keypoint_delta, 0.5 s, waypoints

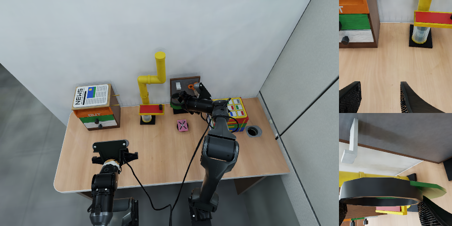R 32 736 556, -70 47 54, 53 85 -6, 79. L -218 724 311, -8 65 76, 99 0 10, 44. Camera 916, -2 83 55, 100 2 0

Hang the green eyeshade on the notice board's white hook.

R509491513497483495486478513 L500500500504500500495500499
